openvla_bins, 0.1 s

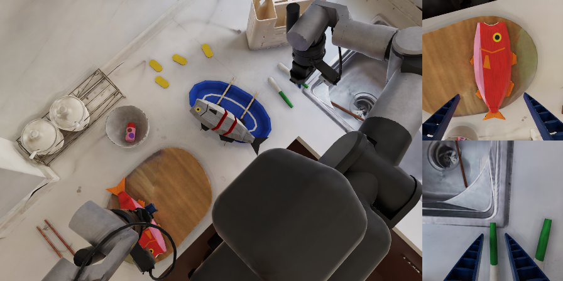R 301 -195 1110, 20 37 91, -65 74 -16, 34. L -208 227 916, 0 21 98, -83 54 -11, 99. Camera 1240, 0 -21 -98

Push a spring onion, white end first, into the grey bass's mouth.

128 128 129 128 128 128 86 128 128 128 128 128 128 250
